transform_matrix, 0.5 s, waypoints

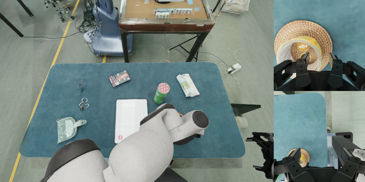R 245 -471 316, 0 0 -100, -100 1 0, 85. L 359 -260 51, 0 1 -100, -98 20 0, 44. Camera 255 -27 860, 40 4 -91, 4 -100 -2
right matrix: -0.013 -1.000 0.001 0.245 -1.000 0.013 -0.005 -0.471 0.005 -0.001 -1.000 0.316; gripper: 0.085
left matrix: -0.195 -0.981 0.002 0.359 -0.981 0.195 0.006 -0.260 -0.006 -0.001 -1.000 0.051; gripper: 0.044

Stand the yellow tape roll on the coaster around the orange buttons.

right matrix: -0.015 -1.000 0.003 0.245 -1.000 0.015 -0.003 -0.471 0.003 -0.003 -1.000 0.316
left matrix: -0.197 -0.980 0.002 0.360 -0.980 0.197 0.004 -0.242 -0.004 -0.002 -1.000 0.115
